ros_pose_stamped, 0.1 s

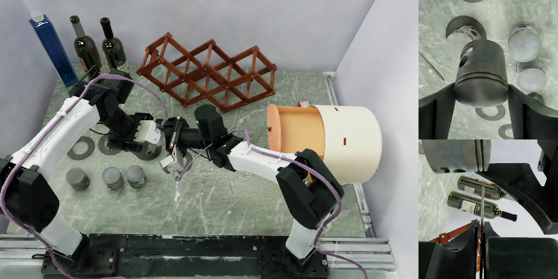R 344 94 205, 21 94 -28, -6 29 95, 2. L 308 174 177, 8 -35 -93, -96 23 -17, 57. Camera -150 -23 944, 52 -3 -85, 0 -100 4
right_pose: {position: {x: 0.3445, y: 0.0943, z: 0.2048}, orientation: {x: 0.042, y: 0.798, z: 0.592, w: 0.103}}
right_gripper: {position: 0.0023}
left_pose: {position: {x: 0.3084, y: 0.1741, z: 0.1768}, orientation: {x: 0.599, y: -0.780, z: 0.165, w: 0.076}}
left_gripper: {position: 0.0574}

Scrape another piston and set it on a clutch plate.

right_pose: {position: {x: 0.3445, y: 0.0943, z: 0.2048}, orientation: {x: 0.042, y: 0.798, z: 0.593, w: 0.102}}
right_gripper: {position: 0.0000}
left_pose: {position: {x: 0.3102, y: 0.1738, z: 0.1776}, orientation: {x: 0.598, y: -0.780, z: 0.169, w: 0.073}}
left_gripper: {position: 0.0163}
